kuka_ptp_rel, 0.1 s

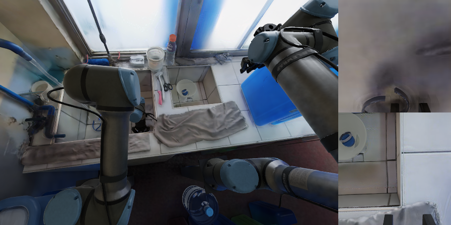R joints -96 -81 -110 -71 91 -3, 442 -477 569, 17 -1 -98, -4 -100 0, 29. L joints -102 -150 -110 -47 88 -4, 319 90 22, -58 7 -81, -12 -99 0, 20. Camera 73 -2 1049, 37 -14 -92, -16 -98 8

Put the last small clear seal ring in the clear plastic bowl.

R: GRIP(29.8)
L: PTP_REL {A1 -0.03, A2 -0.21, A3 0.03, A4 0.18, A5 -0.02, A6 -0.03}
L: GRIP(20.1)
